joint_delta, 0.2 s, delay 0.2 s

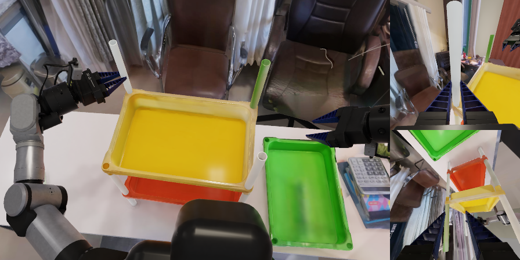R joints 50 -122 -72 -76 -150 79 30, 422 -287 497, 28 58 -77, -90 44 0, 51. L joints -56 66 -17 -47 -33 -70 -12, 576 283 496, 56 -83 0, -83 -56 0, 22. Camera 7 2 1204, 48 5 -87, 8 -100 -1

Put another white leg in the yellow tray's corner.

R500500500500500500500501 L507494502505503498510478
